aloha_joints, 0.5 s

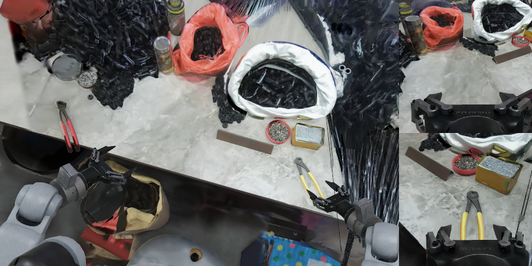R joints -52 42 11 83 14 -26 -52, 532 -279 60, 44 55 -71, 78 -63 0, 74. L joints 130 -71 -73 -137 -29 30 30, 301 330 181, 78 -23 -58, -27 -96 1, 102. Camera 160 -7 1143, 31 16 -94, 46 -89 0
[2.262, -1.245, -1.279, -2.388, -0.501, 0.528, 0.522, 1.00, -0.913, 0.738, 0.186, 1.450, 0.248, -0.454, -0.911, 0.73]

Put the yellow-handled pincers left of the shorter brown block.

[2.262, -1.245, -1.279, -2.388, -0.501, 0.528, 0.522, 1.00, -0.827, 0.859, 0.096, 1.298, 0.182, -0.388, -0.886, 0.69]
